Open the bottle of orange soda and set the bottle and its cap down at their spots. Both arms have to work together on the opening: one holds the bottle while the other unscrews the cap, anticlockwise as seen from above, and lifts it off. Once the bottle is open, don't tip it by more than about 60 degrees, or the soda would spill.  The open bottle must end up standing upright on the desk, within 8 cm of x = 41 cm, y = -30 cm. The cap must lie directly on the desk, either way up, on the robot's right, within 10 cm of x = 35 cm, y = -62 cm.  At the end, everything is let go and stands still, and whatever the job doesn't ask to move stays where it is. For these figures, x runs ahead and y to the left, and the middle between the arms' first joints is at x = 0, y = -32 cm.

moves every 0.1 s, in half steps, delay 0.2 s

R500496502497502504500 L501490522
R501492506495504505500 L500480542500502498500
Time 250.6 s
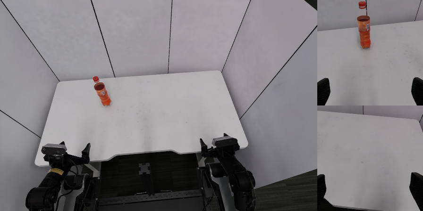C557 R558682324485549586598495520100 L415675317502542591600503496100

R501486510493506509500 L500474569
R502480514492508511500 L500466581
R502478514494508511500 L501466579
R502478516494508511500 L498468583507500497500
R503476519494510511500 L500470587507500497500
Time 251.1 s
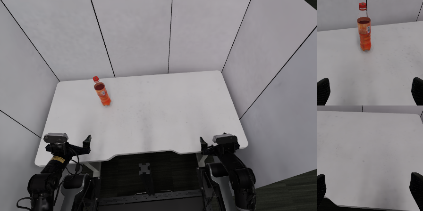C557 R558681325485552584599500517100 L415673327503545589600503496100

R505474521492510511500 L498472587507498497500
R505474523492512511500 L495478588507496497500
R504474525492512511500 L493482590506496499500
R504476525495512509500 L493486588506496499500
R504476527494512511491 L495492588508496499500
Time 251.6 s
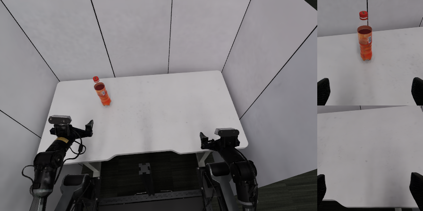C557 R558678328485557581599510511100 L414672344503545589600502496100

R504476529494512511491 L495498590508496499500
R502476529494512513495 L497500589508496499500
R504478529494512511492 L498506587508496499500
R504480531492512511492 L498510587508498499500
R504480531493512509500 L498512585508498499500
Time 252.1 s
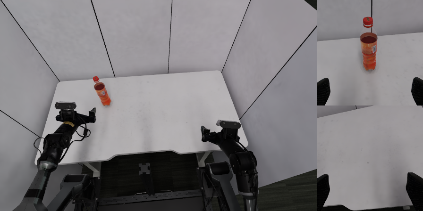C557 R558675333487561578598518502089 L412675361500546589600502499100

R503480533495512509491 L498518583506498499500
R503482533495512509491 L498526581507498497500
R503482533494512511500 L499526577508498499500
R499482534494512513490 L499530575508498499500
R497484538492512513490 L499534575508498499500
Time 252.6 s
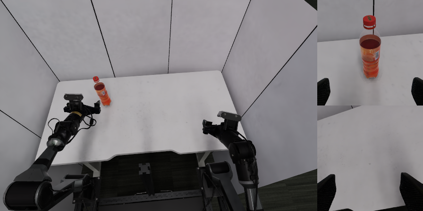C557 R558672338488565575597524494075 L412685377499547588600502500100

R495484538492510513495 L500536571508498497500
R484486540492508513491 L498540566508498497500
R478486543492504513492 L499544564508498499500
R474488543492504513500 L502544559508500499500
R485488532495502507500 L500524542508500499500
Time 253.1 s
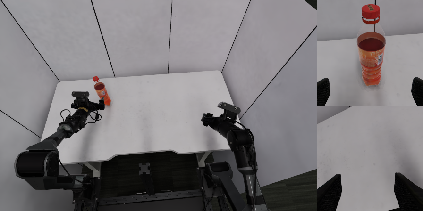C557 R556671344487569571593533486060 L412697389498547588600502501100

R482490526497500506500 L501518535508500499500
R482492524497498504500 L501516533508500499500
R478492523497498506500 L501518533506500499500
R483492522 L500514528506500499500
R485492518497500504500 L500508526506500499500
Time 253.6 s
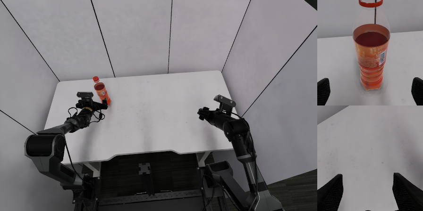C557 R552670349483572567591537483058 L412706396499546589600502501100

R492492515 L501500520506500499500
R496494514 L501498518507500497500
R494494511 L502498516507500497500
R492494513500498500500 L501500518506500499500
R492494513 L499502518506500499500
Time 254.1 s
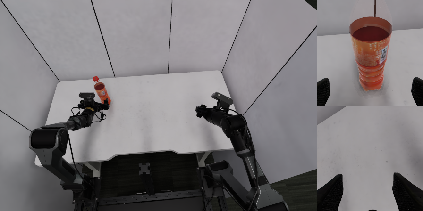C557 R550670351481573565591539483058 L412711398499547588600501500100

R492494513500498500500 L499502518506500499500
R492494511 L500496516506498499500
R496492512 L500490514506498499500
R497492510 L500486512506500499500
R499492508 L498486512506498499500
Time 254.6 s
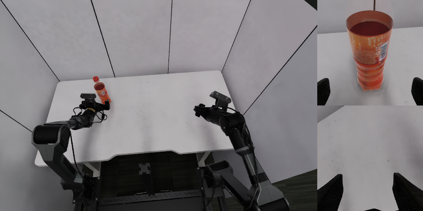C557 R548670352480574564591539483058 L413714399499547588600501500100

R499494508 L498486512506498499500
R499494508 L498486512506500501500
R499494508 L496486512506498499500
R499494508 L499486510506498499500
R499494508 L499486510506500499500
R499494508 L499488510
R499494508 L499488510
R499494506 L501488510
R499496504 L499488510
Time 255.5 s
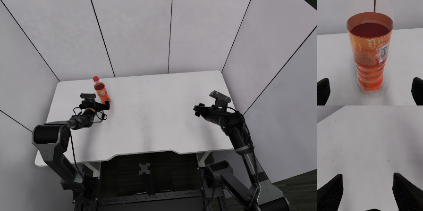C557 R548670353480574564591539484058 L413713399499546589600501500100

L501488510
L501488510
L499488510
L499488510
L499488510
L499488510
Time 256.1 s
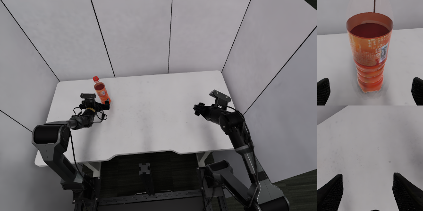C557 R548670353480574565590540483058 L413713400500546589600501500100

L499488510
L499488510
L499488510
L499488510
L499490508
L499494506
L500496502
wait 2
L500512516
L500524530
L499540548
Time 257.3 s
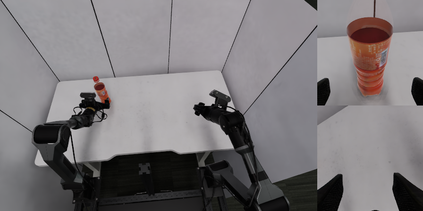C557 R548670353480574565590539483058 L413712401500544590600501500100

L500548559
L500534544
L500530542
L499530546
L500528544
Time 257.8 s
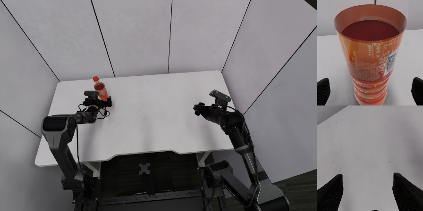C557 R548670353480574565590539483058 L413721410500544590600501500100

L499524538
L500514526
L499508518
L499504508500498500460
L499502504500498500460
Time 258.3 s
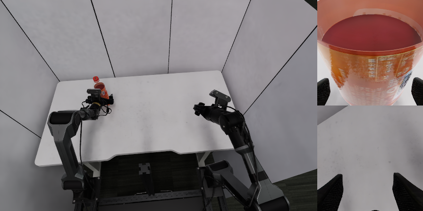C557 R548670353480574565590539483058 L413726418500544590600501500100

L500500500500500500460
L500500500500500500460
L500500500500500500460
L500500500500498500460
L500500500500498500460
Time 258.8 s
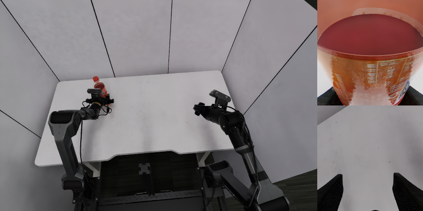C557 R548670353480574565590539483058 L413726418500544590600501500057

R491500505497500504500 L502480500
R482500510495500505500 L502460498500500502490
R467500515493500509500 L526450488503506507490
R459500518488502512500 L548438479508512511490
R463500517490502511500 L555432482514514512490
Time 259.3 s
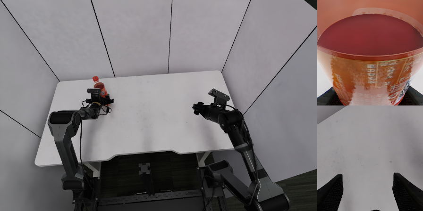C557 R546670354479574563590540484058 L413726417499546589600501500057

R463502515491502509500 L567430481518516513490
R462504513489502508500 L572430480523514511490
R460504514488502510500 L576430477525514512490
R458506514488504510500 L578430477525514512490
R454508511489502508500 L578432477527514512490
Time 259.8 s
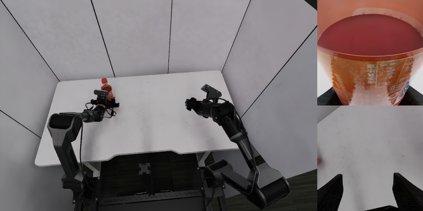C557 R538670358474577558587545480058 L425724410505547588599510489057

R452506511489502508500 L576434477527514510490
R454508510489504508500 L576440475525514512490
R456508508489504506500 L576440475525514510460
R456508508489504506500 L578440477525514510460
R457508506489502506500 L576448475525514510460
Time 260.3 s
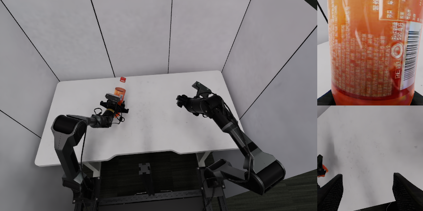C557 R528672361470581551585547475058 L442721402513543590595520477054

R455510504489502506500 L579448473525512510460
R455512504489502506500 L577450473525512508490
R453512501487504506500 L577456473523512509490
R454512499487504504500 L575464472523514509490
R454512497489504505500 L575470472521514509490
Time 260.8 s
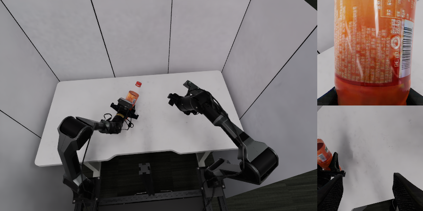C557 R518674363468583546583548471058 L459719395520538590589531467054

R456514496489504505500 L575476470521514509490
R458516494488504502500 L575480470521514511490
R460514496490502503500 L572478474521514509490
R474510496492502501500 L552470487520508505490
R479510495494502501500 L539474498520506501490
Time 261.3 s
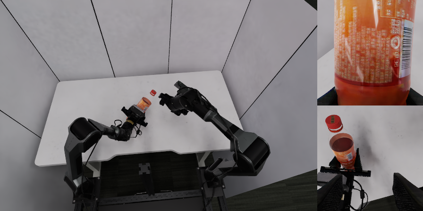C557 R508677363466585540581548466058 L474722387529535589580542458053

R479510493494502501500 L530478504520506499490
R479510493494502501500 L526484504520506499490
R482508495494502501500 L526482504518508499490
R486504496 L526474504517508496490
R490504497 L523468507517504494490
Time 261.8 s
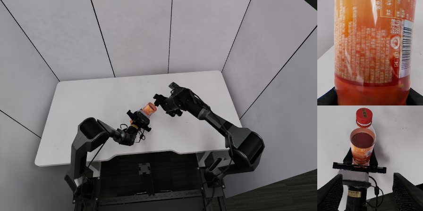C557 R503679362465586537580548463058 L480727384532534588574550454053

R493504495 L519468509515502492490
R493504495496502499500 L517470511516502490490
R492502497 L515470510514500490490
R494504497 L515470510514500490490
R499504496 L512466512514500490490
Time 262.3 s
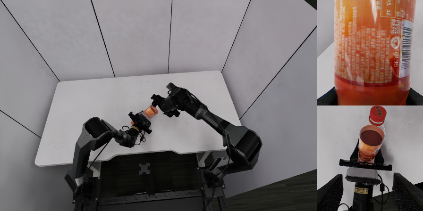C557 R501680362465587536580547462058 L481730383533534588571552453053

R501502496 L513464510514500490490
R503502496 L513466510512500490490
R503502496 L511466510510500489490
R503502496 L511466508510500489490
R503502496 L511468508509500491490
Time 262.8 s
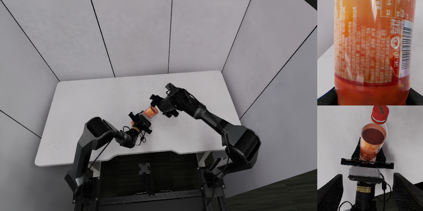C557 R499680362465587535579547462058 L482731383534532589572552454053

R505502497 L511468508509500491490
R504502499 L511468508509500491490
R504502499 L511468508509500491490
R504502499 L511466508509500491490
R504502499 L511468508509500491490
R504502499 L509468507509500491490
R502502498 L509468507509500493490
R503502496 L509470507509500493490
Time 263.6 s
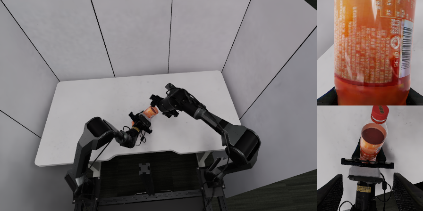C557 R499680362465587535579547462058 L482731383534532589572552454053

R503502496 L509470507509500493490
R502502498 L509470507509500493490
R504502499 L509470507509500493490
R504502499 L509470507509500493490
R502502498 L509470507509500493490
R503502496 L507472507507500495490
R503502496 L508478503507500497490
L506484503
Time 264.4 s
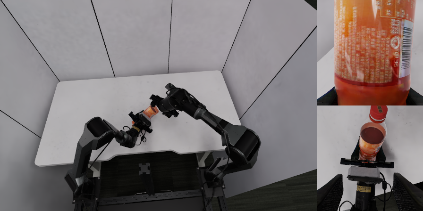C557 R499680362465587535579547462058 L482730384534530589573551455053

L504486503
R504502499 L500488502
L500490502
L500490502
R510498499493506505500 L506482503503506496490
R518496501488512510500 L511472506503514496490
R527492506483518518500 L519468509503524494490
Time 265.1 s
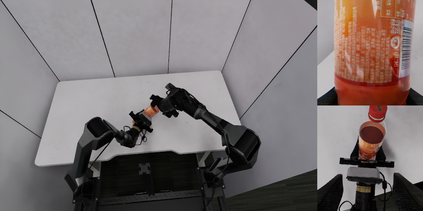C557 R500680362465587535579547461058 L483728384535528589573551455053

R531488507478522523500 L523472509503532492490
R535492507476524525500 L525480510501538492490
R535496507474526527500 L529484510501542492490
R535502509474528529500 L529488510501544492490
R533506511474528529500 L527494508501544492490
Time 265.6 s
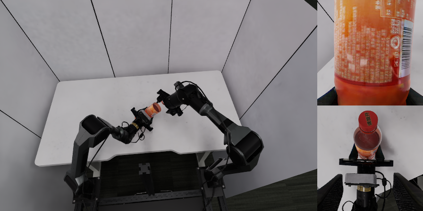C557 R506679364460587530566550444058 L488724385554524581565549442053

R528510514474528529500 L523504507501542494490
R524512514476526527500 L519510507501540494490
R515510510483518520500 L513506506501528496490
R511512508485514518500 L509504505501522494490
R509514509486512516500 L505504507503518494490
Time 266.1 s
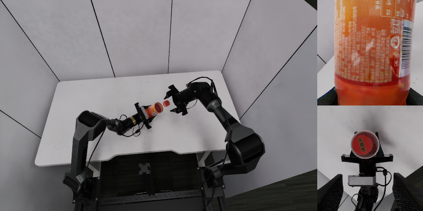C557 R513680368451583525543549424058 L494724386577520561548545425053

R509516509486512514500 L505504507503518494490
R505512507490508511500 L501502506503512496490
R503512505493506507500 L497504508500506498490
R501510504493504507500 L495508507
R501510504493506507500 L495512509500500498490
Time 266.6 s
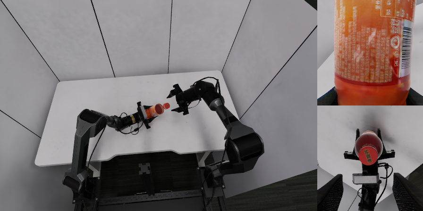C557 R515682370446581524533546418058 L497726386585518550538545419053

R501510504493506507500 L495512509
R502508502495504505500 L495506509
R500506502497502506500 L493508507
R500504502 L493508505
L491508505
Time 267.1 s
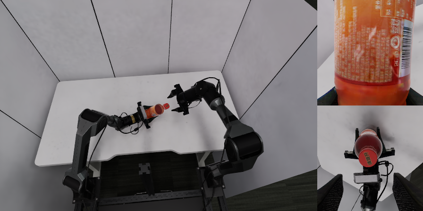C557 R516684370445580523530544415058 L497727387586516548537545419053

R500504502 L491508507
R498504502 L491508507
R498504502 L491508505
R498504502 L491508505
L491508507
L491508507
L491508507
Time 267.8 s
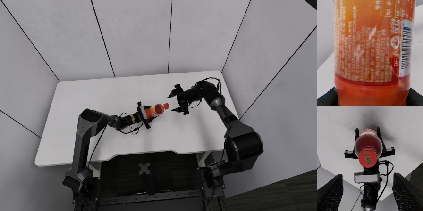C557 R516684370444580522529544415058 L497727387586516548537545419053

L491508505
L491508505
L493508505
L493508505
L493508503
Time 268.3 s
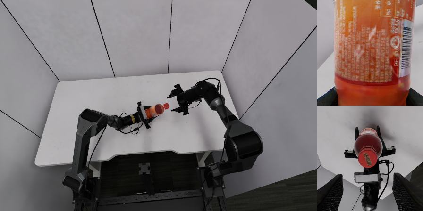C557 R516684371443579522528544415058 L497727387586516548537545419053

L493508503
L493508505
L493508505
L493508503
L493508503
L493508503
L493508505
L493508503
L495508503
R495512505 L495508503
R490526511 L495508503
R484536514498498502495 L493508503
R480536513498498502495 L493508503
R478530511 L495508503
R479524507 L495508503
R481518503 L495508503
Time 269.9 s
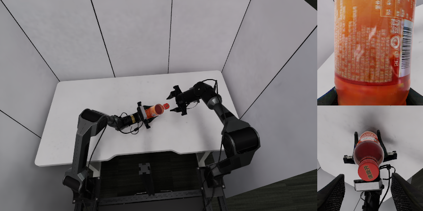C557 R515689373443579521528543414054 L497727387586516548537545419053

R484516502500496502500 L495508503
R486512502 L495506503
R484512500 L495508503
R484512500 L495506503
R486510500 L496506501
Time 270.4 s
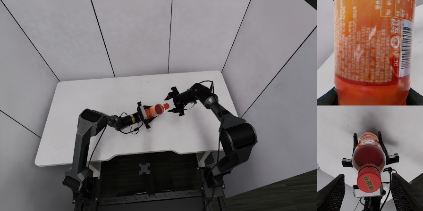C557 R512694375442579521528543414054 L497727387586515548537545419053

R488506498 L496506501
R492502497500498502460 L496508501
R492500497500498502460 L496506501
R492500497500498500461 L496506501
R494500497500498500472 L496508501
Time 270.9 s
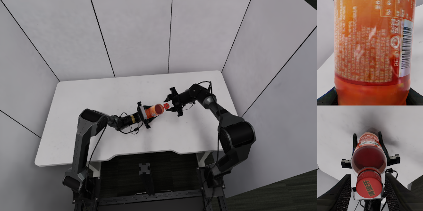C557 R511696375442579521528543414034 L497727387586515548537545419053

R494500497500498500472 L496506501
R494500497500498500472 L498506502
R494500497 L498506502
R494500497 L496508501
R494500497 L496506501
R494500497 L496506501
R494500497 L496508501
R496500497 L498508500
R496500497 L498506500
R497500495 L498508500
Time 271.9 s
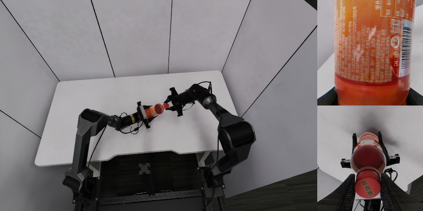C557 R510696375442579521528543414029 L497727387586515549538545419053

R496500497 L496508501
R497500495 L496506501
R497500495 L498508502
R496500497 L498508500
R499500496 L498508500
R499500496 L498508502
R499500496 L498506502
R499500496 L496508501
R497500495 L498508502
R498500498 L498508500
R498500498 L498506500
L496508501
R498500498 L496508501
R498500498 L498508500
R498500498 L498508500
L496508501
L496508501
L498506502498500502532
L498508500498500502532
L498508500498500502526
L497516495495500503507
L497518495495500505500
